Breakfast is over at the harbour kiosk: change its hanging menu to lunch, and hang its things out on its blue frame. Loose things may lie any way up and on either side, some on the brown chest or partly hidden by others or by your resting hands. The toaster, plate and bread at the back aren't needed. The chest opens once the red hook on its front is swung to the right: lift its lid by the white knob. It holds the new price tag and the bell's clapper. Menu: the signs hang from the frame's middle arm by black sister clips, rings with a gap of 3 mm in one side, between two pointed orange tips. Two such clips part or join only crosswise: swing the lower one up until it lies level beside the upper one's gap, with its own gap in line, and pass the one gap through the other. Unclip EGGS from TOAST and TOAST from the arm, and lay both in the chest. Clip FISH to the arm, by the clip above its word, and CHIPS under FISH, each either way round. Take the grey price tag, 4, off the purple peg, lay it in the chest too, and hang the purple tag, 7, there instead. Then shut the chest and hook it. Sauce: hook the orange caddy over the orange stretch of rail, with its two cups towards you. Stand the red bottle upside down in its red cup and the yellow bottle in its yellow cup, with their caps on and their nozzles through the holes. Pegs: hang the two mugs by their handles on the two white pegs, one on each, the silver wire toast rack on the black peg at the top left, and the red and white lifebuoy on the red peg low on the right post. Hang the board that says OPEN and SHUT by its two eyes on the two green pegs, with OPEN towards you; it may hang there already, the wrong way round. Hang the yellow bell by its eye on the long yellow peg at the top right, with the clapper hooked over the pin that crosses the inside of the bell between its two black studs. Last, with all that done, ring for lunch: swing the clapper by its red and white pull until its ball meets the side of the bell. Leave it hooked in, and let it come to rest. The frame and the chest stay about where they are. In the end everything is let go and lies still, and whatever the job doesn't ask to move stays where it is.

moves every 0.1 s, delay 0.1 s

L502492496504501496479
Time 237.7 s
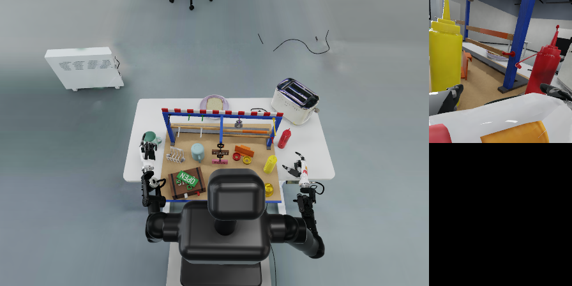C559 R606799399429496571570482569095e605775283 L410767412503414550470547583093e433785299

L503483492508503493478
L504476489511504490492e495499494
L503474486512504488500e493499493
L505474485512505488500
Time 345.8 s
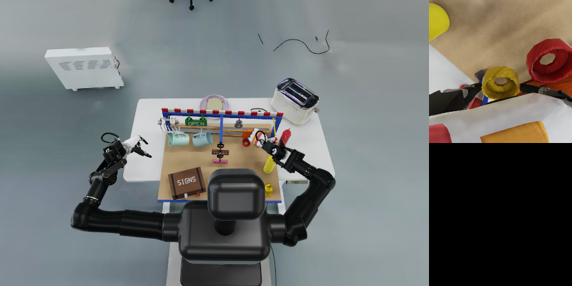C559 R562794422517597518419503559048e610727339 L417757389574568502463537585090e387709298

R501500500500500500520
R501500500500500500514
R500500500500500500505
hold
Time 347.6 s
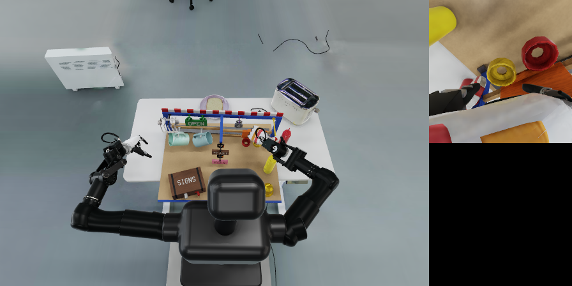C559 R560785421517597519419503559055e612722337 L417757389574568502463537585090e387709298

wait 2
R501494486499503504512
R502489472499505508512
R502492480499503505507
R503494479499504506500
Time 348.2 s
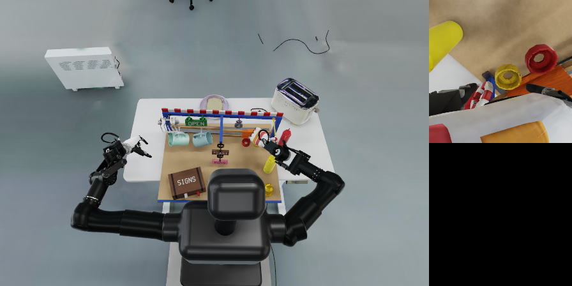C559 R560782414511598516422498562064e616721332 L417757389574568502463537585090e387709298

R503490471499507509500
R505490468498507509500
R506490468498507511500
R508490467498508513500
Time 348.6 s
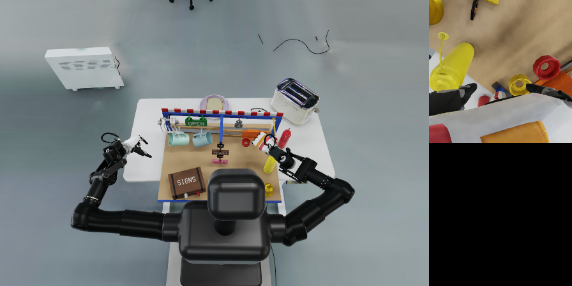C559 R562777401497599514429489570064e622719323 L417757389574568502463537585090e387709298

R507494476498506509500
R508495477498507510500
R509494473497509514500
R513496472496510515500
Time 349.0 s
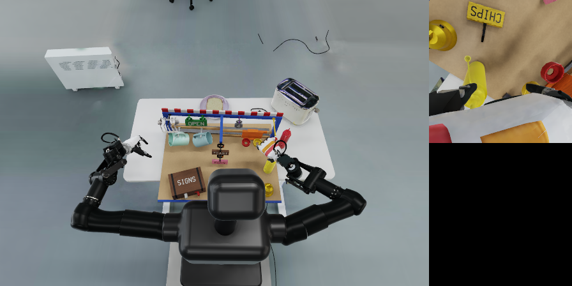C559 R564774390481598511440480577064e627716311 L417757389574568502463537585090e387709298

R514497474496511515500
R515500477496511514500
R514501480496510514500
R515503482496510515500
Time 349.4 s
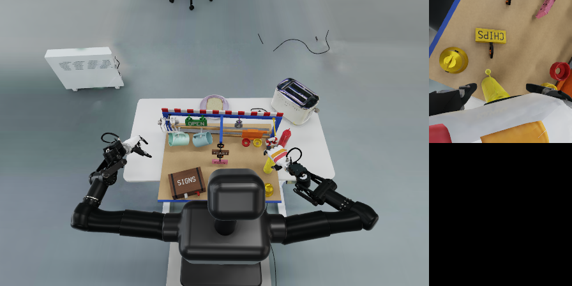C559 R569773382463592510455473585064e630711299 L417757389574568502463537585090e387709298

R516505483496511515500
R516507485496511515500
R515508487496510515500
R516509490495510515500
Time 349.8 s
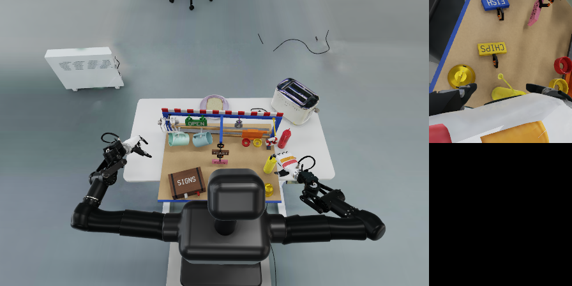C559 R574774375442580512477470593064e629706291 L417757389574568502463537585090e387709298

R517510493495511515500
R517512495496511514500
R516513496496510514500
R515515499496510515500
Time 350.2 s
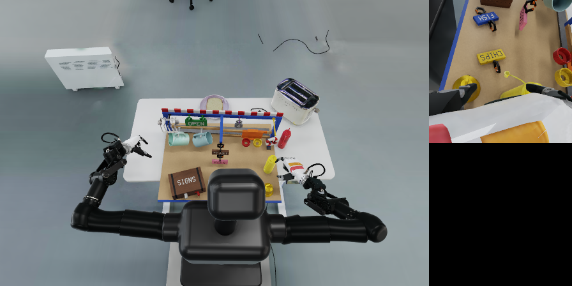C559 R580777373429568517496472596064e629705289 L417757389574568502463537585090e387709298

R514516501497510515500
R512519503497510515500
R511520505496510515500
R509522508496510515500
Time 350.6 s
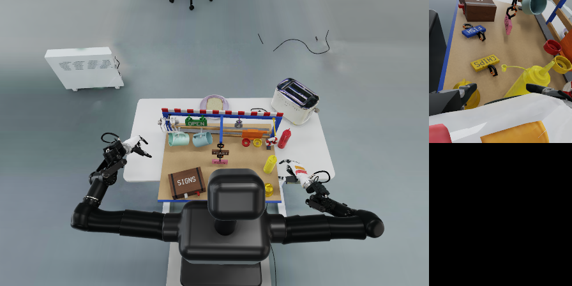C559 R585783375417548526518479596064e630711294 L417757389574568502463537585090e387709298

R507523511497510514500
R505526514497510515500
R503525515497509514500e501533510
R501517509498505508500e501523502
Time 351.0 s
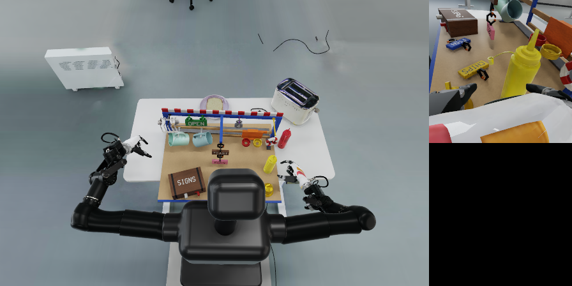C559 R587792382412531537535489593064e631720300 L417757389574568502463537585090e387709298

R502516506497505507500
R501515509498505507500
R499514509499504506500
R500512507499503505500
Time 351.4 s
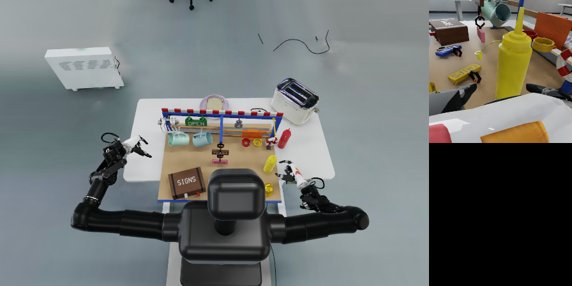C559 R587796384412524541541494591064e630727301 L417757389574568502463537585090e387709298

R501507503499502503500
R501505503499502502500
R500506504
R500507504499502502500e499512497
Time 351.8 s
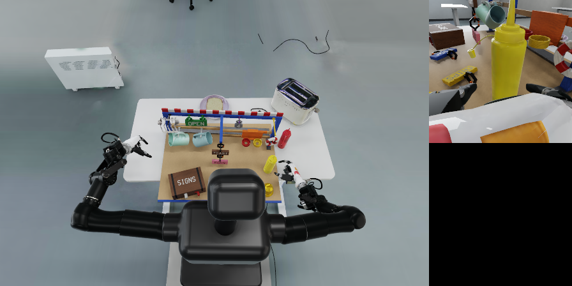C559 R587799386412520543544497590064e630731303 L417757389574568502463537585090e387709298

R500507504499502503500e499513496
R501509503499502503500
R501507503
R501504502
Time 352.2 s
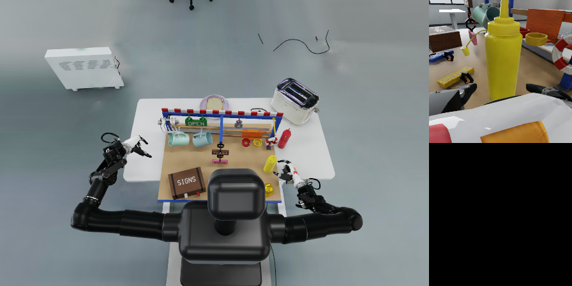C559 R586802388413517545546500589064e629735302 L417757389574568502463537585090e387709298

R501502500
hold
hold
R495503502500501501500
R489505505
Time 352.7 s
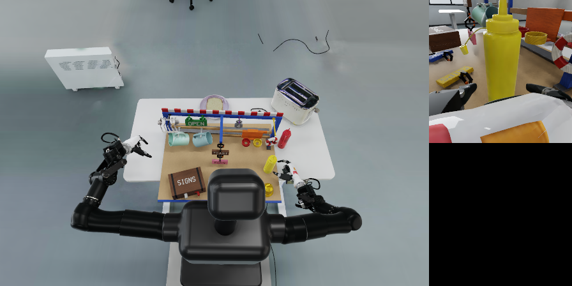C559 R586802389413517545546500589064e629736303 L417757389574568502463537585090e387709298

R491504503
R492502504
R491503504
R491502504
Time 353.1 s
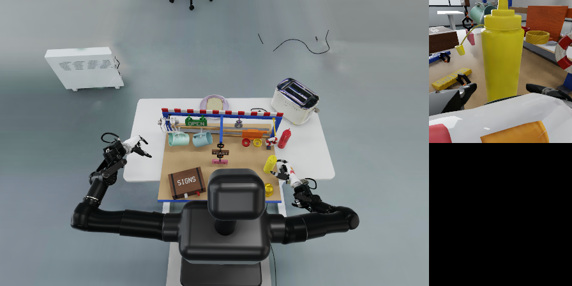C559 R582804390413517546547500588064e628739304 L417757389574568502463537585090e387709298

R494501503
R494501503
R493501503e498508497
R492501503e498508497
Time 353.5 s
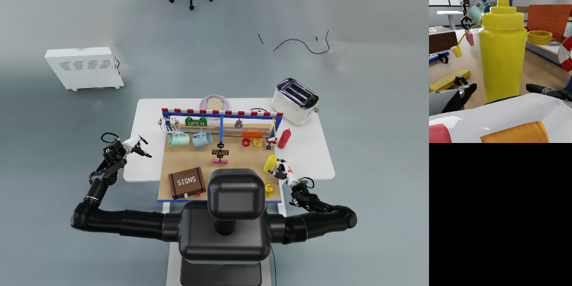C559 R580804392413517546547500588064e627740305 L417757389574568502463537585090e387709298

R494502502
R496502501
hold
hold
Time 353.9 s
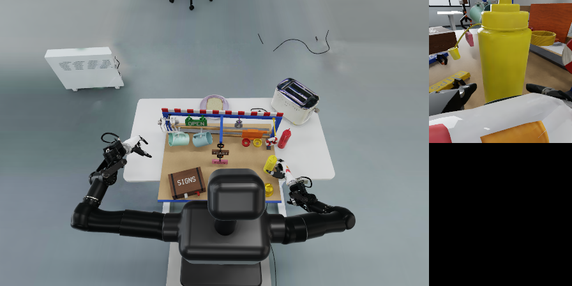C559 R578804392413516546547500588064e627742305 L417757389574568502463537585090e387709298

hold
hold
R501500500500500499460
R501500500500500499460
R500500500500500500460
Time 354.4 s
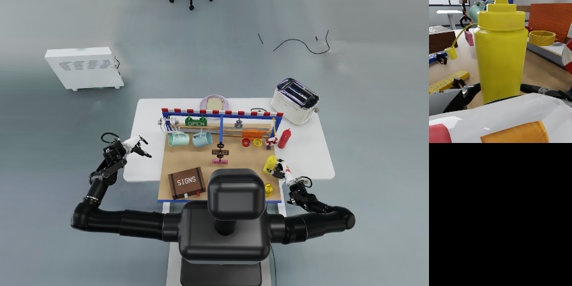C559 R578804392413517546547500588045e627742305 L417757389574568502463537585090e387709298

R500500500500500500460
R500500500500500500460
R500500500500500500460
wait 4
R500491500
R500482500
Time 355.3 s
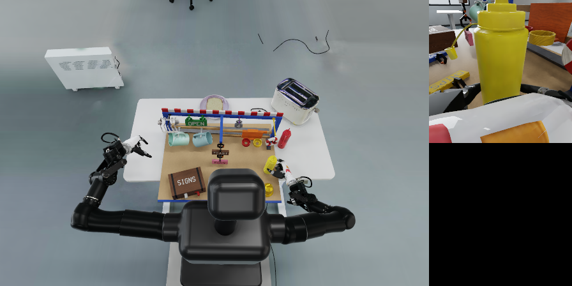C559 R578804392413517546547500588045e627742305 L417757389574568502463537585090e387709298

R501480501
R500483501
R500491500
R500496501
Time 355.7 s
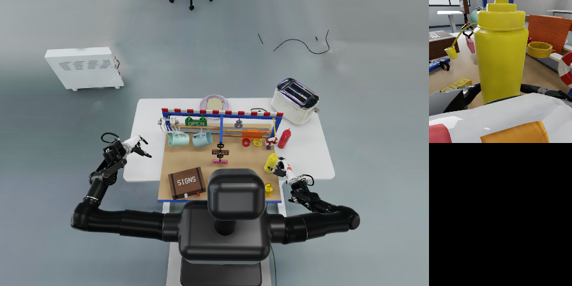C559 R578798392413517546547500589045e629737304 L417757389574568502463537585090e387709298

hold
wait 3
R499493496499500506490
R498487492498500511490
R497484489497500515490
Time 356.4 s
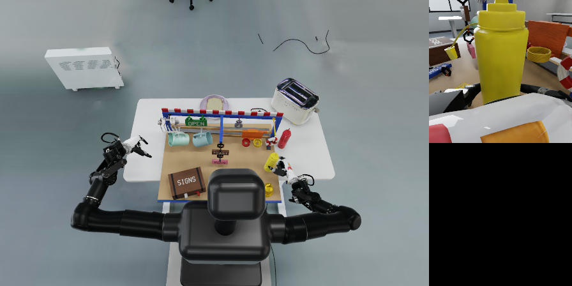C559 R578795392412512546547504588045e629736303 L417757389574568502463537585090e387709298

R497483488497500517490
R497482488497501518490
R497483489496501519490
R496484490497500519490
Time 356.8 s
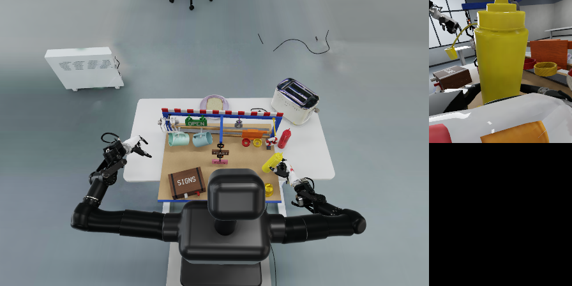C559 R576787387412492547544520587045e630732299 L417757389574568502463537585090e387709298

R497484491497501518490
R497485491497501518490
R496485492497501518490e500503490
R497487494497501519490e500506490
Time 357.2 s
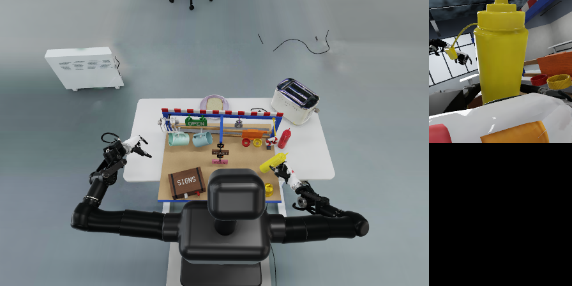C559 R575779384419468549537537585045e631731296 L417757389574568502463537585091e387709298

R497488494497501519490
R497489495497502519490
R496488496497502519490
R495489497498501519490
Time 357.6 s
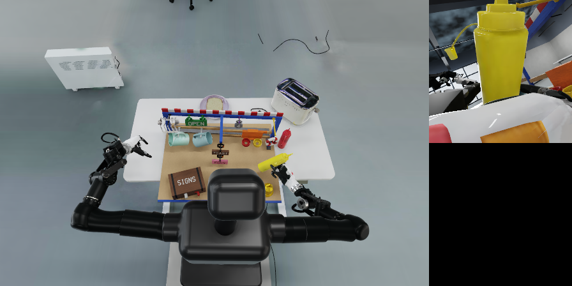C559 R574775382430451552528549583045e631732294 L417757389574568502463537585091e387709298

R496489499498501519490
R496490500498502519490e497516492
R496491500498502518490e496518490
R496492501497502519490
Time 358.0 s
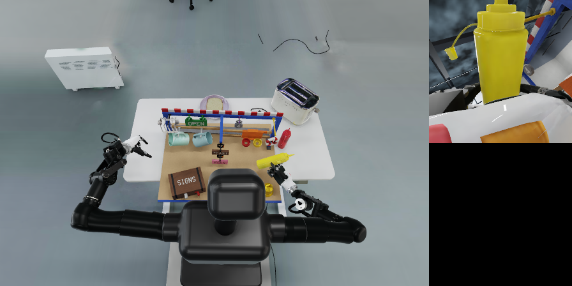C559 R572770382447436555515557581045e630737292 L417757389574568502463537585091e387709298

R496492502497502520490
R495492503498501520490
R495492504499501519490
R496493506499502519490
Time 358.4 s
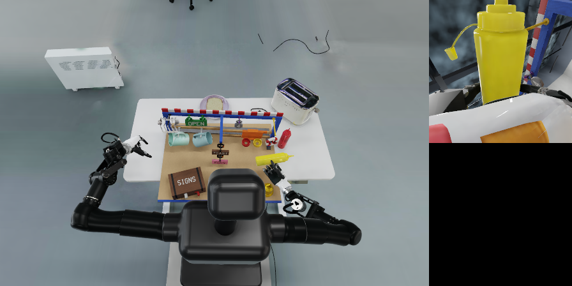C559 R571766384471425559497563578045e628745291 L417757389574568502463537585091e387709298

R495493507498502519490e491523497
R495493508498501519490e490523498
R496494508499501519490
R496494509499502519490
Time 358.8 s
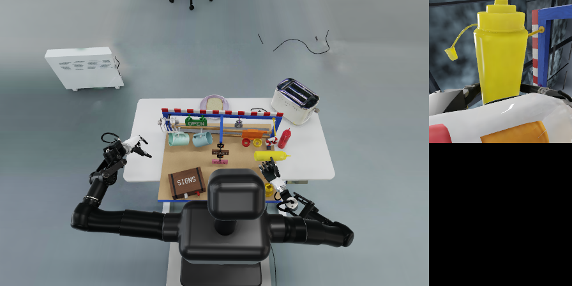C559 R569763386492422562483562576045e625752291 L417757389574568502463537585091e387709298

R496494511499502519490
R495494512499501519490
R495495513499501519490
R495496514500501519490
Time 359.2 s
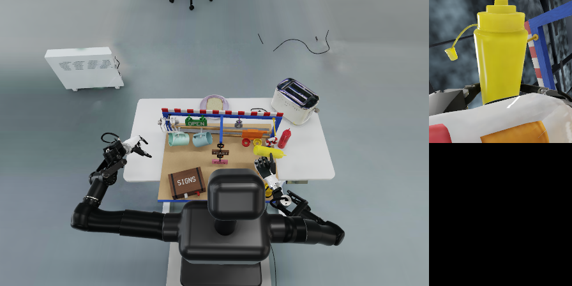C559 R567761392518425564466557575045e619761294 L417757389574568502463537585091e387709298

R495496515500501519490
R496497516500501519490
R495497517500501519490
R495498518499501519490
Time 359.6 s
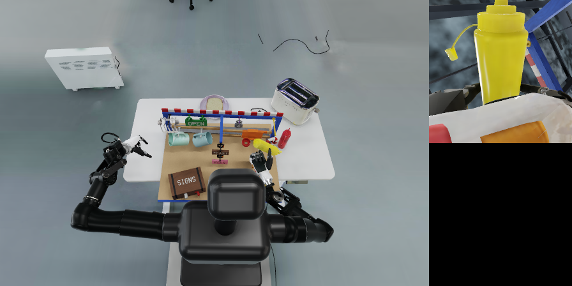C559 R565761397536433565454547575045e613768298 L417757389574568502463537585091e387709298

R495497519500501519490
R496498520500500519490
R496500520500500519490e474516512
R497500521500501519490e472516512
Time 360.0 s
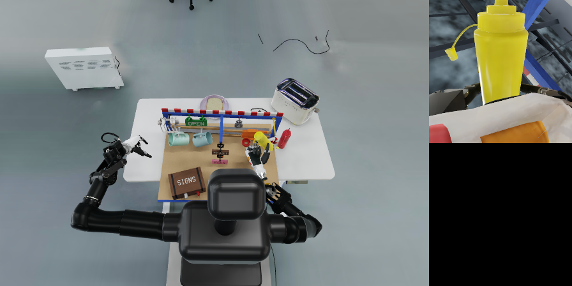C559 R563760405554447565443534575045e604774304 L417757389574568502463537585091e387709298

R497502522500501520490
R497501523501500519490
R497502521500500517490
R498501514500500511490
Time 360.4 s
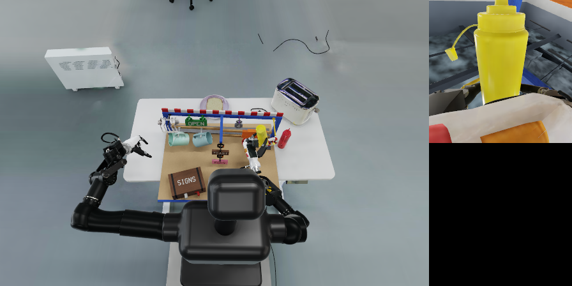C559 R562761415568467566435515575045e593779310 L417757389574568502463537585091e387709298

R498501511500500508490
R499502512500500508490
R499502511501500508490
R499502509500500507490e498496511
